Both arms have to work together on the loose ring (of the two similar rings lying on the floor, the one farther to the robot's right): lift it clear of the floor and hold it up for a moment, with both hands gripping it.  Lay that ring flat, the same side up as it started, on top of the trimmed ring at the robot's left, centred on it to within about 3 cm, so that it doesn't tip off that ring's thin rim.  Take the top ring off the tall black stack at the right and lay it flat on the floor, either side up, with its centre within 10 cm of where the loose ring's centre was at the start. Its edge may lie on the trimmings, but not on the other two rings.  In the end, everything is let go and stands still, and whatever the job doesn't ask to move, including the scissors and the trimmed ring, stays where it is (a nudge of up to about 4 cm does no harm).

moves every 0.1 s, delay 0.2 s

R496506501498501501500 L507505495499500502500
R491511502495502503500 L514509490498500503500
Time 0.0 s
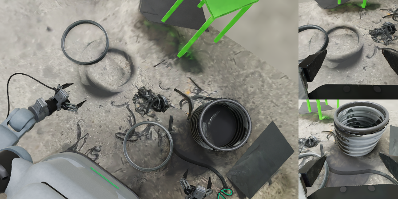C581 R557831222530558576593500464102e496743096 L422834311561561550564500423101e332747205

R482521507491503505492 L531515480495499505493
R476528511488504507492 L540522473493499507493
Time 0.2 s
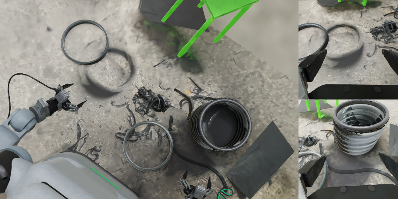C581 R556833221530561573593500463102e497744096 L424836309560563550564500423101e332749205

R471531513487505508487 L550522468493500506489
R472530514487505508491 L549523469493499507493
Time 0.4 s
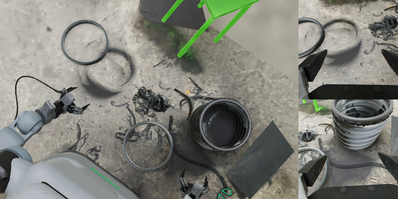C581 R552840222529570566591500460096e497747098 L430841304555569547565500424096e335753205

R471531514487505508489 L550523469492499507490
R472531514487505508492e505534527 L551522469492500507493
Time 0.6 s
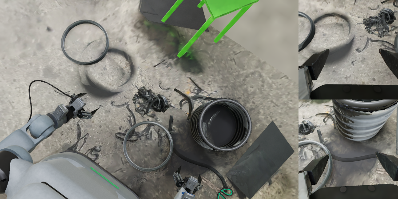C581 R546847224527578557590501456089e496754102 L438847298550575544566500425091e340759206

R472532513487505508489e529527526 L549523470493500507490
R473533511486505508492 L548526469493499508494e512528561
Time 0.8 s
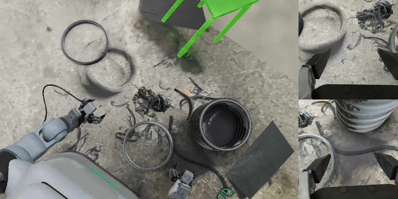C581 R541853226525584548588501452083e497760107 L448852292545580540567500425085e347766206

R473534510485504507489 L547527468492499508491e502523603
R474534510485503507492e555518542 L543531467493501512493e518525605
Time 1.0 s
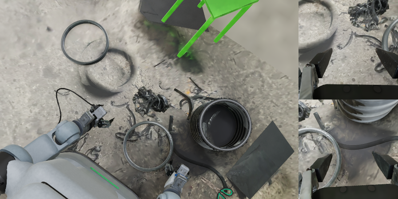C581 R535860228522590538585502447077e505765113 L458856286542583536569498427080e351772214

R481526508489502505492e537514535 L545533463492502512490e544529577
R490517506493501502495 L546530467493502510493
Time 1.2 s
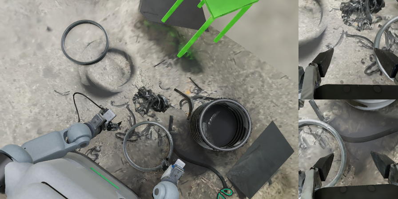C581 R529867230517595527583501444071e515768121 L465862280535588532570498429075e354777231

R494509502496500501500 L535521479496501507494
R496504501e518496507 L524515485497501505500e532512516
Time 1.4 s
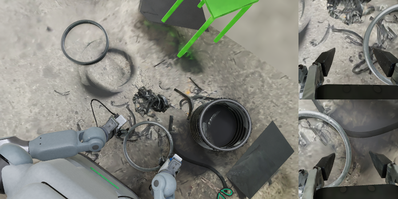C581 R528870231517596522582499443068e519771126 L474867274528592526569499428070e363783241

Re519493503 L509509495499500503500e515504512
R503500499 L504503500
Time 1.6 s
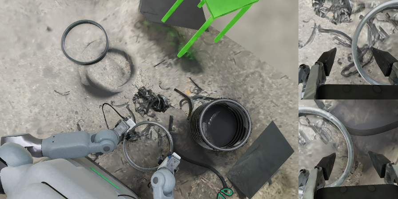C581 R526871231515597521582500443067e521771128 L480871270525594524569500428067e370786244

hold
hold
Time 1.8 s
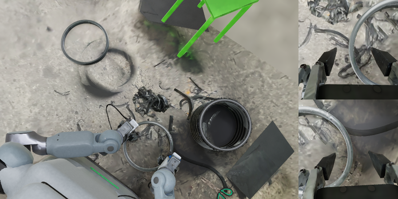C581 R526871231516597521583499444067e524770128 L481871270525594524569500428067e372786246

hold
hold
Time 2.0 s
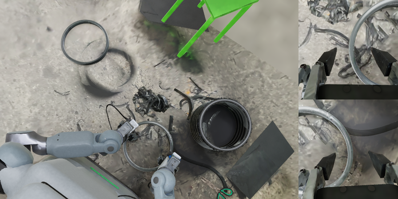C581 R527871231516597521583499444067e524770128 L481871270525594524569500428067e372786246

R499507500500501500493 L499507500500500500493
R497514500500500500493 L498514500500500500492
R495525500500500501485e513500510 L496524500500501500485e501497520
R495532499500500501488e516500514 L495530500500501500488e503496525
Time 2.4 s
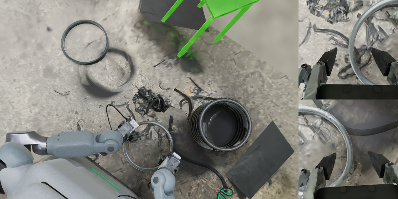C581 R526873231516597521583499444062e524771129 L481874270525594524569500428061e372786247

R500531497499499499489 L495529502500501501490
R500527497499500499495 L498526500500500501495
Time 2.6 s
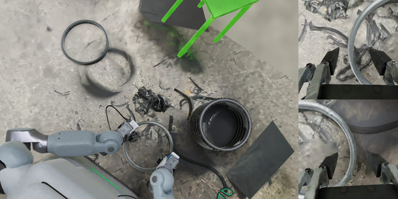C581 R525879231515597522582500443053e526771131 L480879270526594524569500428052e373785251

R500518500e510501510 L500518500e508499513
R500512500e514497509 L499512499e506498517
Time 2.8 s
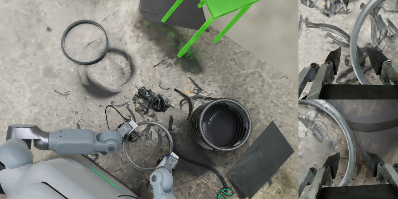C581 R525885231516597521582499443049e527772133 L479884270525594524569500428048e374785253

R503505500500499499460 L499505503501501501460
R501503499500499500460 L499503501500500501460
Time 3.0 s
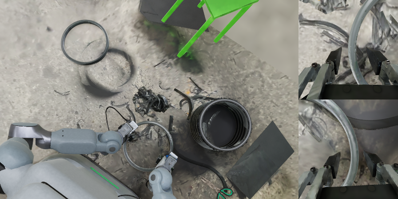C581 R524887231515597521582499443049e528772135 L480887269525594524569500428048e375785255

R501501500500500500463 L500501499500500500464
R501500501500500500482e506498503 L500500499500500500483e501498507
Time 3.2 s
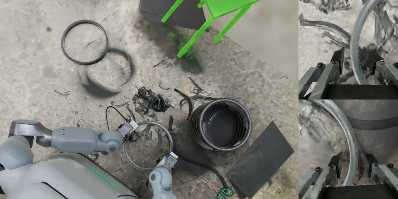C581 R525888231516597521583499444019e530772136 L479887270524594524569500428017e375785257

R500500501500500500486e506498503 L500500500500500500488e500498507
R500500501501500500487 L501500500500501500489
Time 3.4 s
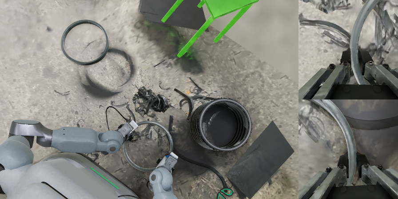C581 R525888231516597521582499443014e530771136 L479888270524594524569500428012e376785257

R500500501501500500487 L500500500500501500489
hold
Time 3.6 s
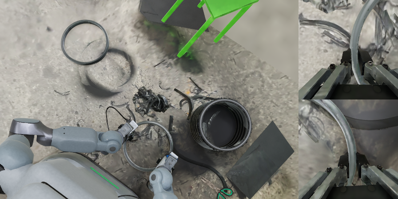C581 R525888231516597521582499443014e531771136 L479888270524594524569501427012e376785258

hold
hold
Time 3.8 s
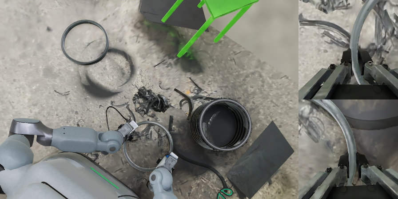C581 R525888231516596521582499443014e531771136 L479888270524594524569501427012e376784258

hold
R500494501 L500494500
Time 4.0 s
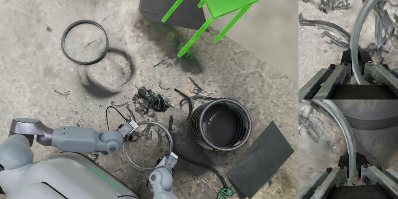C581 R525888231516596521583499444014e531771136 L479888270524594524569501427012e376784258

R500488501 L500489500
R500476500 L502477499
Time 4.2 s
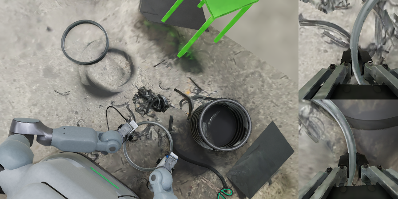C581 R525888231515596521582499443014e532771136 L479887270524594524569501427012e375784259

R500468500e516486495 L502468499e494493513
R500463502e519484496 L503463500e494492517
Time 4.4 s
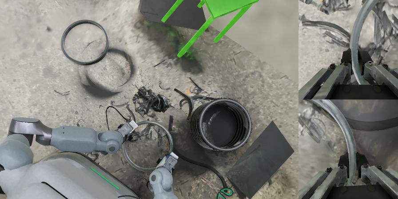C581 R525884230516597521582499443014e533769135 L479884270524594524568501427012e374784260

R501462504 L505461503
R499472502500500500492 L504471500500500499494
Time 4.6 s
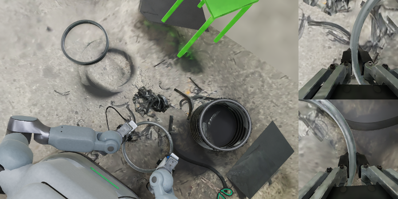C581 R525877230516597521582499443009e536766134 L479877270524594524569501428006e373782262

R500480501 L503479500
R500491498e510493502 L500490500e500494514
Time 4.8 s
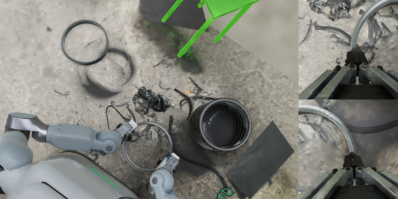C581 R525871231515596521582499443000e538764133 L479870270524594524569501427000e372782263

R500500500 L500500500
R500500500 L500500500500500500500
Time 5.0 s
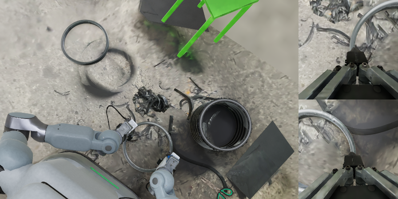C581 R525869231515597521582500443000e539763133 L479868269524594523569500428000e372781265

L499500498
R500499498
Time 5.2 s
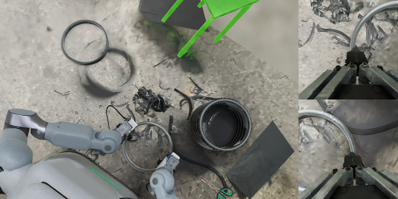C581 R525869231515597521582500443000e540763134 L479869270524594523569500428000e373780267

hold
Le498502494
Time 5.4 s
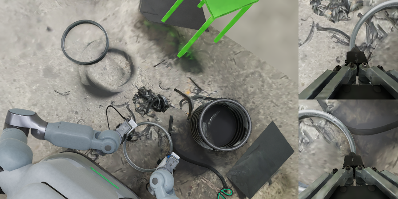C581 R525868232515596521582499443000e540763134 L479869269524594523569500428000e373780267

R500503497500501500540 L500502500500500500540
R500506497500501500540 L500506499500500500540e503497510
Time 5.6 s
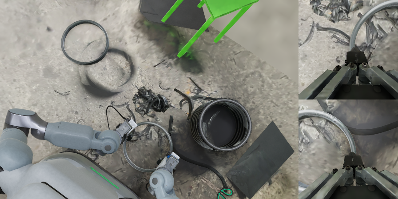C581 R525868232515596521582500443000e540763134 L479869270524594523569500428000e372780266

R500513496499500500540 L499512500500500500540e505495514
R500517495499500500527e504500506 L498516502501501500527
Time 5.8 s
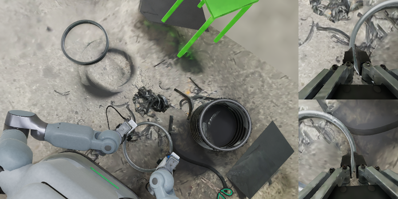C581 R525869232515596522582500443027e540763134 L479869269524594523570499428027e373780267

R499519495499500500513e505500506 L497519501501501500512
R501519495499499500505 L496520500501500501505
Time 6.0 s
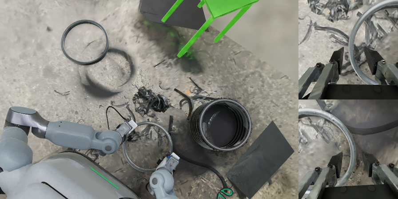C581 R524872231515596522582500443047e540763135 L479872269525594523569499428047e373780269

R501520495 L497521500
R500521496 L498521499e506500504
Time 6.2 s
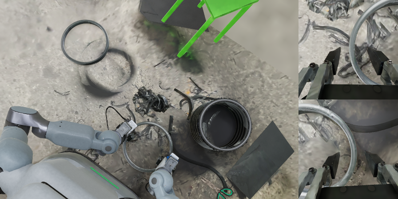C581 R524877230515597521582500443052e541764136 L479876269525594524569500428052e374780268

R500524497500500500496 L497524500500501500495e506500504
R501526498 L498526501500501500495
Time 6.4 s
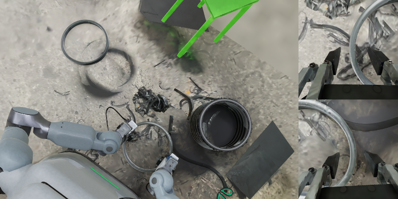C581 R524879230515597521582500443052e540765137 L479879269525594524570500428052e375780269

R502520497499501499495 L497521501500500501495
R502514498 L498514501
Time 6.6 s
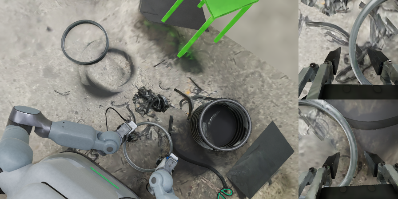C581 R524884230514597522583500444049e539766138 L479884269526594523569499428049e376780269

R501507499499500500460 L499507501501500500460
R501504499500500500460 L499504501501500500460
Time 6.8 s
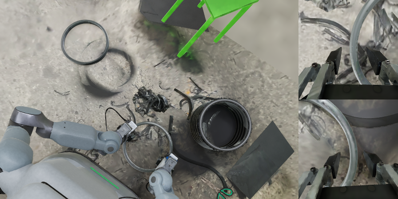C581 R524887229515597521582500443047e538767138 L478887269525594523569499428047e377781269

R501502499500500500464 L500502499500500500465
R499501499500500500483 L499502499500501501484
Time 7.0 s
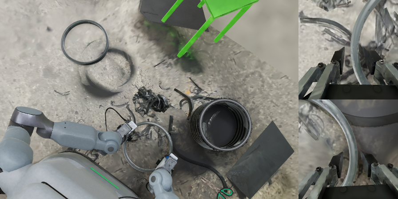C581 R525888229515597521582499443017e538768139 L478887269525594524569500428016e377781269

R499501499499500500487 L499502500500501501488
R499501499499500500487 L499502500500500500489
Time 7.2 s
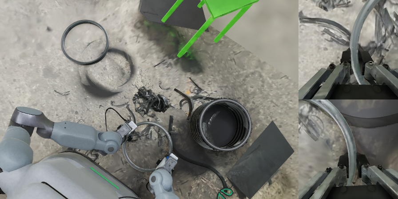C581 R524888230515596521582500443014e538768139 L478888269525594524569500428012e377781269

R499501499500500500487 L499501500500500500489
hold
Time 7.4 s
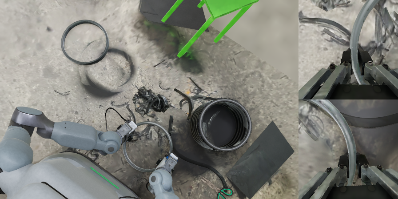C581 R524888230516597521582499443014e538768139 L478888269525594524569500428012e377781269

Re504498502
Re504498502
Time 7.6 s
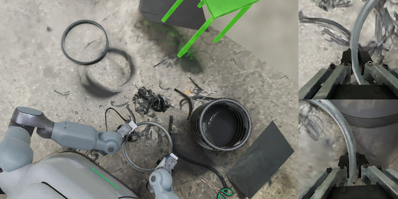C581 R524888230516596521582499443014e538768139 L478888269525594524569500428012e377781268

hold
hold
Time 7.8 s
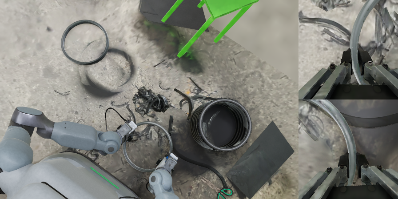C581 R524888230516596521582499443013e539767139 L478888269525594524569500428012e377781268

hold
R500494499 L500495500
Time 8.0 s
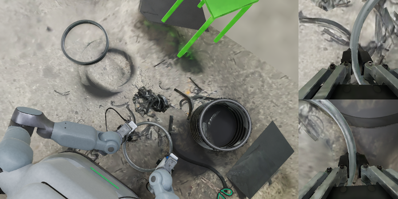C581 R524888230516596521582499443013e539767139 L478888269525594524569500428012e377781269

R500489499 L500489500
R500477500 L500477500
R501467503 L503466502
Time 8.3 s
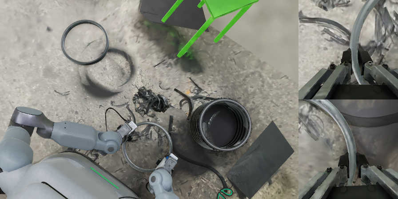C581 R524887229515597521582499443013e539767139 L478887268524594523569500427012e376781269

R503461505 L505461502
R503461505 L505460502
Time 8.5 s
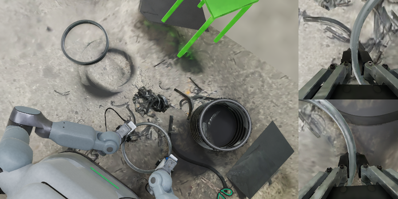C581 R523881228515597520582499443013e541764137 L477881268524594523569500427012e375780269

R502469504 L505469502
R502478504 L505477502
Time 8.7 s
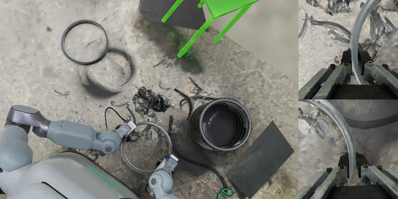C581 R524874228515597520582499443013e542762136 L477874268524594523569500427012e374779270

R501488503 L503487501e501496508
R502494503 L503493502e502497507
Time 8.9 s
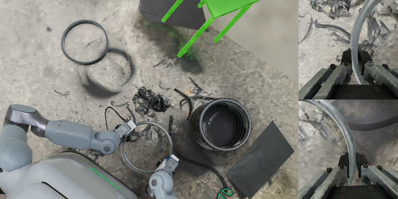C581 R524870228515597521582499443013e543760135 L478870268524594523569500427012e373778271

R502497502 L504496502
R503497502 L503496501
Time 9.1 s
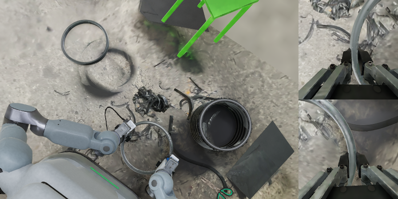C581 R524869229515597521582500443013e544760135 L477869269524594523569500427012e373778272

R503497502 L503496501
R503497502 L503496501
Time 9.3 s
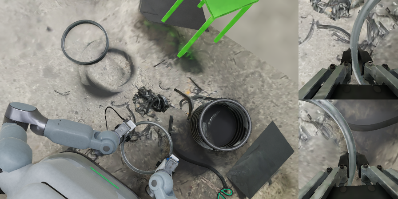C581 R524869229515597521582500443013e544760135 L478869269524594523569500427012e373778272

R502498501 L503497501
L502498501
hold
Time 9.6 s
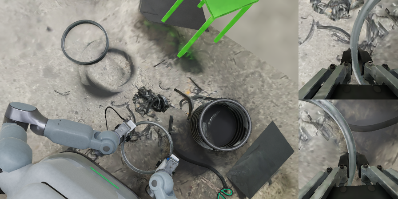C581 R524869229515597521582500443013e544760135 L478869269524594523569500427012e373778272

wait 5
R500500500500500500539
R500499500500500500539
R503492504500500500532
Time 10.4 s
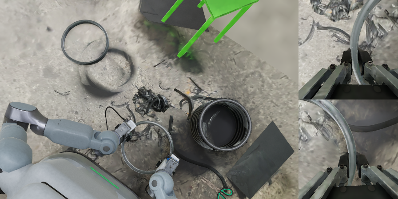C581 R524869229515597521582500443018e544760134 L478869269525594524569500428012e373778272

R505485508500500500513
R513470515 L495500507e498493511
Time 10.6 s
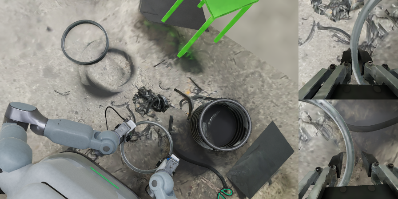C581 R525867230515597521582499443049e544759135 L478869269525594524569500428012e373778272

R517459518501501499500e517486507 L489500514500498500490e493489515
R526453517503505498505e518482503 L478500531500496500490
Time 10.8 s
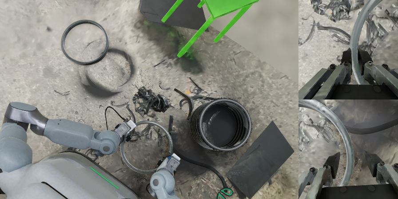C581 R526863231515597520582499443050e546758135 L477869269525594523569500428012e372776274

R528453513504508497505 L472499539499495499490
R532456509504509497507 L467498548500494499490
